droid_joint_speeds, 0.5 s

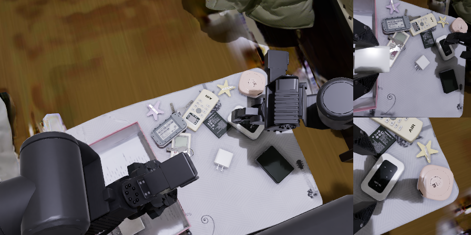R joints -48 -61 85 -114 -132 4 -62, 346 -215 59, 16 1 -99, -35 -93 -7, 79. L joints -70 53 -88 -144 84 67 25, 247 53 187, 16 -39 -91, -98 -18 -9, 47. Camera 159 55 905, 29 -9 -95, -29 -96 0

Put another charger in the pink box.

[0.03, -0.20, 0.12, -0.22, 0.35, 0.24, 0.16, 0.26, 0.22, 0.32, -0.31, -0.06, -0.76, -0.26, -0.41, 0.73]
